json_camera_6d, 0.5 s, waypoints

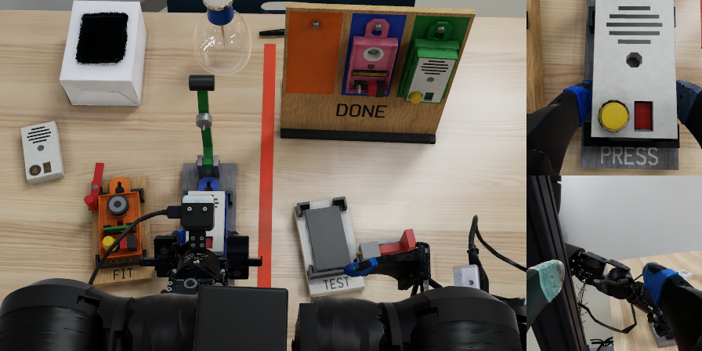R 91 132 736, -97 -20 -16, 9 -85 52, 65. L -84 88 1037, 1 -34 94, 100 0 -1, 60. Camera 1012, 0 -42 -91
{"right": {"position": [0.091, 0.132, 0.736], "rotation": [0.234, -0.490, -0.840, 0.088, -0.849, 0.520], "gripper": 0.065}, "left": {"position": [-0.084, 0.088, 1.037], "rotation": [-0.004, -0.942, -0.336, 1.000, -0.001, -0.008], "gripper": 0.060}}

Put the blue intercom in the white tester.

{"right": {"position": [0.091, 0.132, 0.737], "rotation": [0.232, -0.490, -0.840, 0.087, -0.850, 0.520], "gripper": 0.065}, "left": {"position": [-0.086, 0.085, 1.037], "rotation": [-0.003, -0.939, -0.345, 1.000, 0.000, -0.009], "gripper": 0.019}}
